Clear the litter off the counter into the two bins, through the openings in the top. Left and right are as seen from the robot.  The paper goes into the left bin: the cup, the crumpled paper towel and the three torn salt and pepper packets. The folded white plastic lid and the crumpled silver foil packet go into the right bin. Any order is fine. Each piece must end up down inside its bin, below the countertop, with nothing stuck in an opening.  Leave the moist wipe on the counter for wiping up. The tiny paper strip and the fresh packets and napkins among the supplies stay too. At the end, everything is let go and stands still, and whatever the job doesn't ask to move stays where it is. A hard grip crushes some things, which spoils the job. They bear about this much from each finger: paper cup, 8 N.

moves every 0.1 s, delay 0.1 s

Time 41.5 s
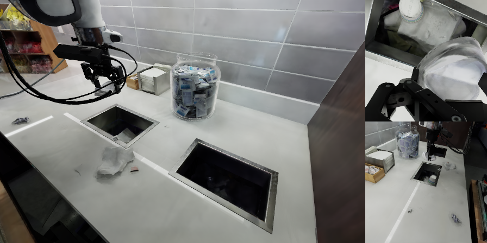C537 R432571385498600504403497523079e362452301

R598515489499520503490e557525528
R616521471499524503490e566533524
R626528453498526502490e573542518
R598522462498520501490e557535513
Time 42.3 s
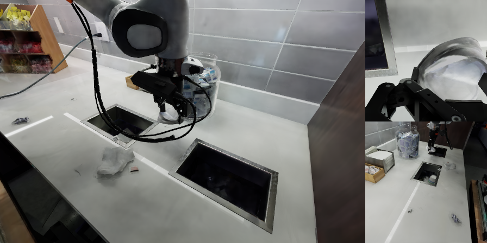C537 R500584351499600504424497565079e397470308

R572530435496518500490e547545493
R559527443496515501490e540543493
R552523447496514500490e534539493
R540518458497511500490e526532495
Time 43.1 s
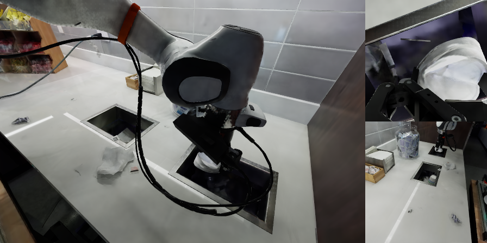C537 R524596322500600501440499580079e413485302

R503499504
R502500503
R502501501
R502501500
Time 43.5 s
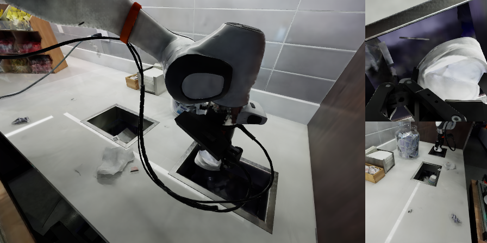C537 R524596324499600500440499580079e414486303

hold
hold
hold
hold
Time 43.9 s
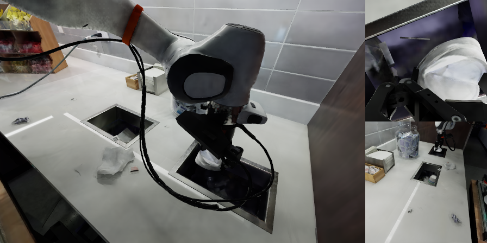C537 R525596324499600499441500581079e414487304

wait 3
R499507500
R499514500
R499520500
R500525501
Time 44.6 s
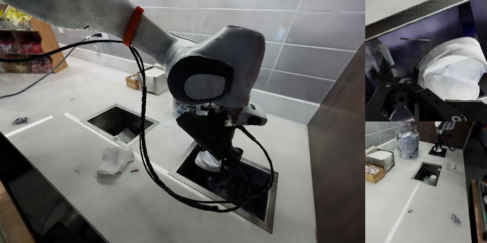C537 R524598323498600499441500581079e415488304

R502520501501500498514
R504514502501500497510
R504495502501500497510
R504478503
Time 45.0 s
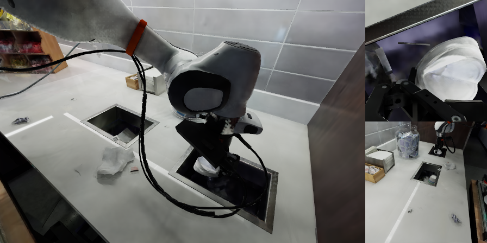C537 R524603323497600498441500581089e416489304

R496469502501503498500
R486465501501507498500
R482473499501506499500
R482483498500504500500
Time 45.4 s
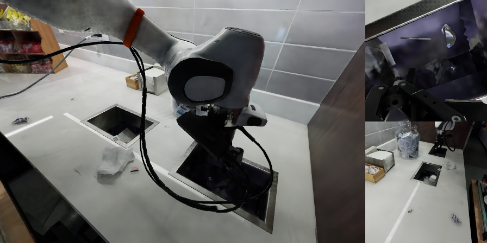C537 R525595324500600499444501583089e414487304

R484492498
R487497498
R488499498
R490499498
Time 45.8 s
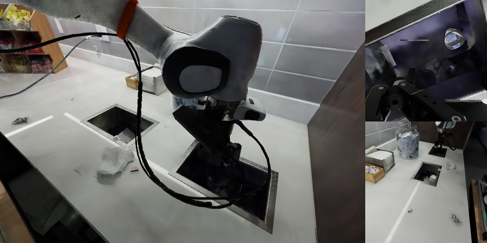C537 R523594323499600499446501584089e412484304

R492498498
R495497499
R498498500
hold
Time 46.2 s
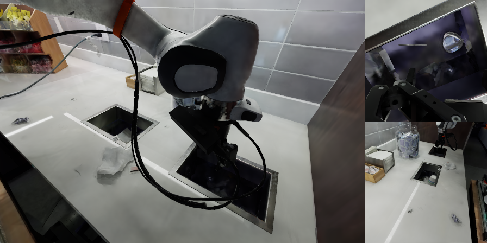C537 R520593323498600499446500584089e411482304

R502501501
R503502501
R503502501
R503501501
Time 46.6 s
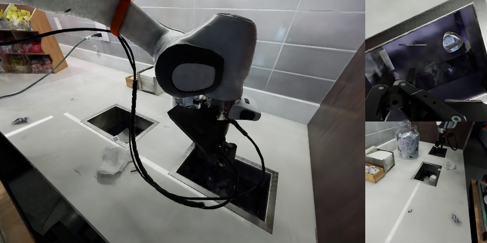C537 R520593323499600499446500584089e410481303

R502501500
R502501500
R502501500
R502501500
R502501500
R493493500
R484486499
R469484498500503500460
R455483496500505500460
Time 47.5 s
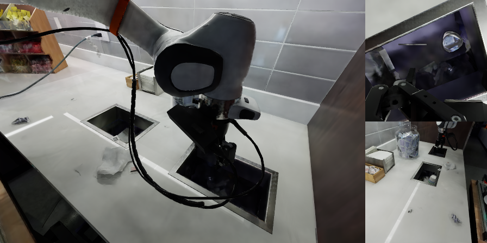C537 R519592323500600499446500584086e408479303

R445485495500507500460
R451488495500506500464
R448491494500506500475
R447494494500507500485
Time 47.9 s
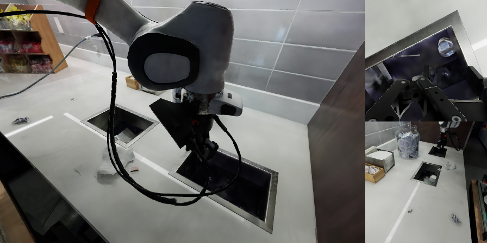C537 R509589323499600499451500587049e402472303

R443496493500508500500
R451496494500506500500
R450495494500506500500
R449495494500506500500
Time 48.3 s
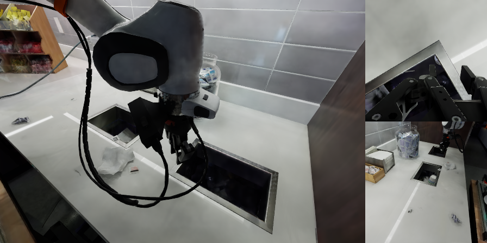C537 R496589322499600500458500591040e394465301

R445495494499507499500
R453495495499506499500
R452496495499506499500
R453498494499506499500
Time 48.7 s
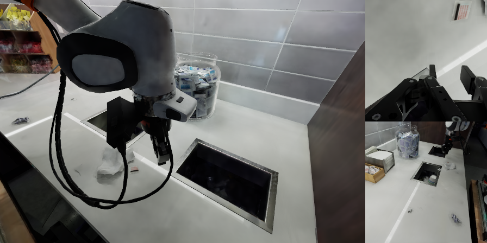C537 R483590321498600501466499594040e386460299

R454499492498505499500
R457499493498504499500
R468497494498503499500
R478501495
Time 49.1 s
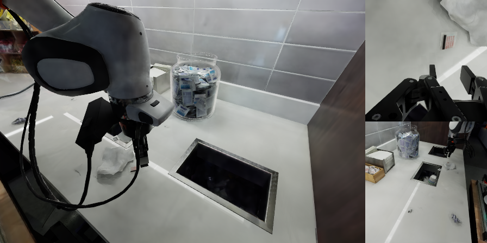C537 R471591320498600501473498596040e379456297

R486505496498501498500
R490509496
R492509497498500499500
R493508497
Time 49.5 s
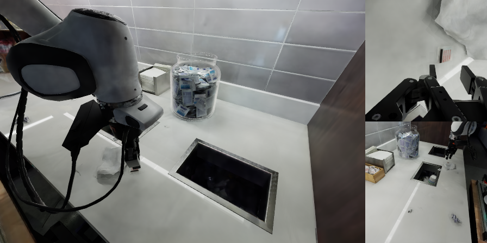C537 R467594320499600501475499597040e377455296

R495508498498500499500
R496508498
R497509499
R498508499498500500500
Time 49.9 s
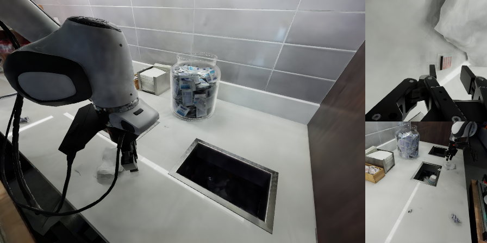C537 R465595319499600501477499597040e377455296

R499506499
R500504500
R501502500
hold
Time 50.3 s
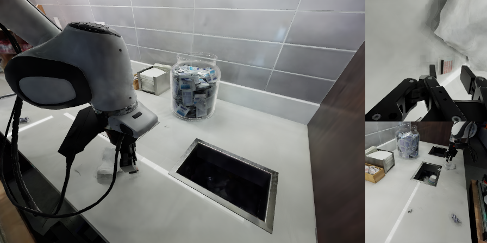C537 R465597319498600501478499598040e378455297

hold
hold
hold
hold
hold
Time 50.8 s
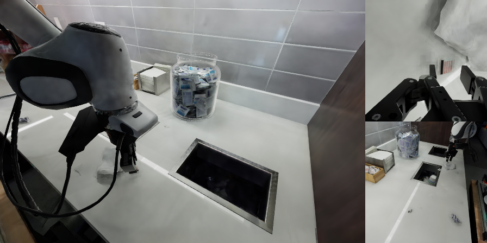C537 R465597319499600500477500597040e378455297

hold
hold
hold
hold
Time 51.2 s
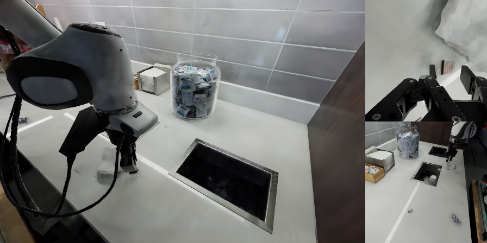C537 R465597319499600499476501597040e378456297

R502504499
R502509498
R502512498
R501513498
R501511498
R501508499
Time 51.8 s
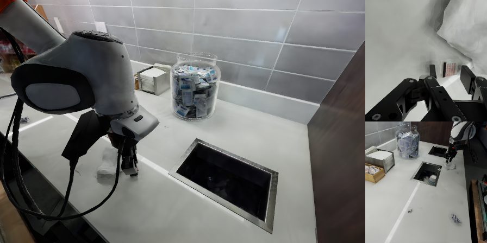C537 R465601319499600499476501597040e380456298

R501504500
R501502500
R500500500500500500500
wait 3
R500500500500500500461
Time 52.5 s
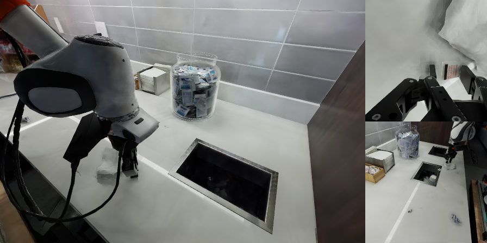C537 R465601319499600498476501597040e381457298

R500500500500500500461
R500500500500500500464
R499501499500500500475
R499501499500500500477
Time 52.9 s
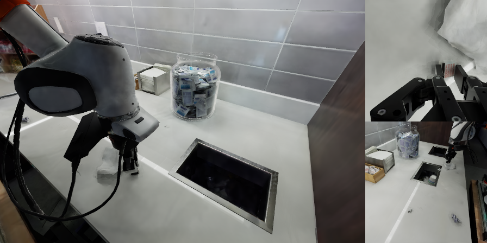C537 R465601319499600498476501597023e380457298

R499501498500500500477
R499501499500500500477
R499501499
R499501499
R499501499
R499501499
R499490499
R499479499
R495467505
R491456512
R489461512
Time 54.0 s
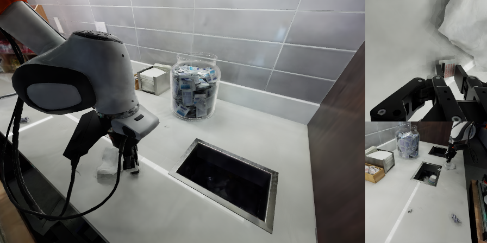C537 R466598319500600498476502597023e379456297

R489470510
R490481505
R491489502
R493493501
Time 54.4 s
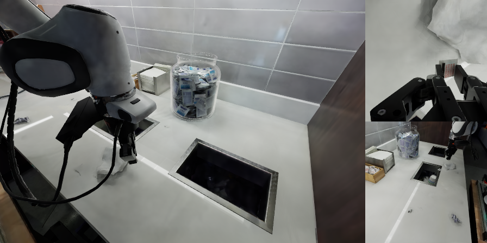C537 R465591322501600498476502597023e374454295

R496495501
R498497501
hold
hold
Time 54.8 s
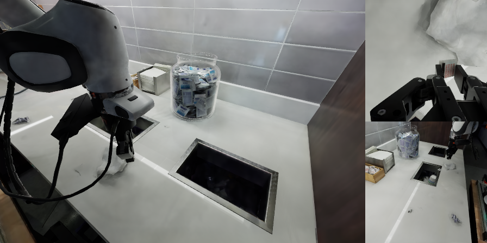C537 R463590322499600498476501597023e372453295

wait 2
R498496505
R495491510
R488492522500498500490
R483493533500496500490
R478496540500494500490
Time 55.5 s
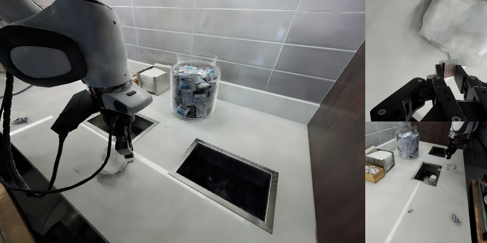C537 R461588327499600498475501597023e370453295

R481499532500495500490
R481502531500495500490
R481504531500494500490
R480506536501493500490
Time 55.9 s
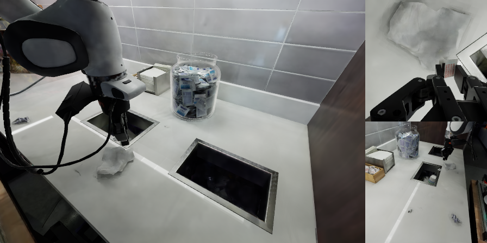C537 R455588337499600498470501595023e369452296

R484505531501495500490
R484506533501495500490
R484507535501495499490
R482509539501494499490
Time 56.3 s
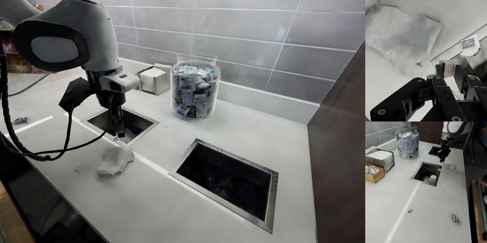C537 R449588347499600498464501593023e368452298

R486510534501495499490
R487511535501494499490
R488512537501494499490
R487513542502493499490
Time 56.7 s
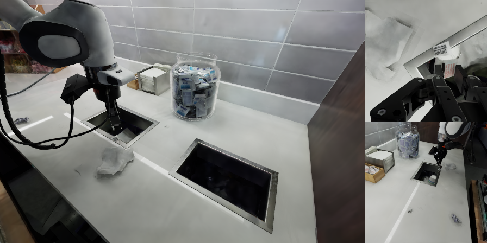C537 R442589357498600498458501591023e367453300

R492512538502495499490
R493517539502494499490
R494521538502493499490
R495523536502493499490
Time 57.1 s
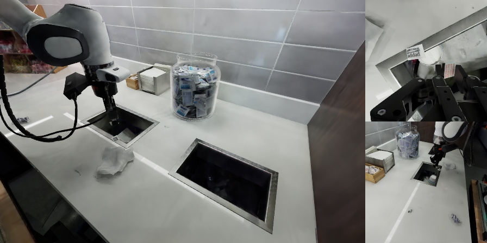C537 R435592367498600498451501587023e368454304

R499528530502494499490
R503530523502495499490
R507527516502496499490
R509520511501498499527
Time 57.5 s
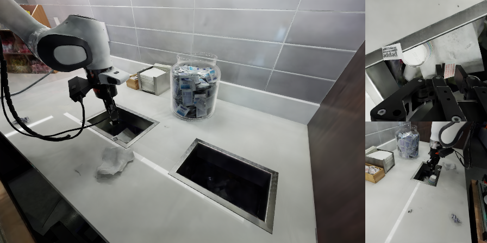C537 R432598373498600498446501584023e371456308

R510514510501498499527
R510496510502499499527
R509481509502499499518
R508481508502499499508
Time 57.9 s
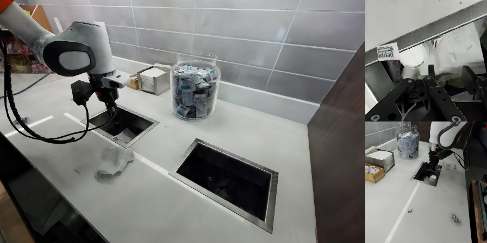C537 R433600374499600498446501584046e372456310

R505485505
R503492503
R502497503
R501500502
